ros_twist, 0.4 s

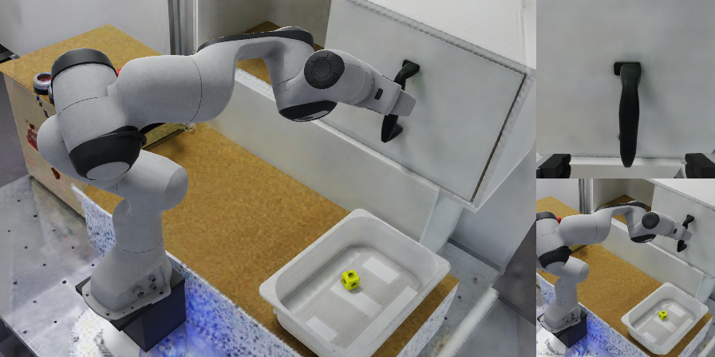R 437 -308 500, 84 3 -55, 3 -100 0, 78. Camera -561 -827 1181, 59 48 -65, 67 -74 6

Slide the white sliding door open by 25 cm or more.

twist: {linear: {x: 0.000, y: 0.000, z: 0.000}, angular: {x: 0.00, y: 0.00, z: 0.00}}
gripper: {position: 0.078}
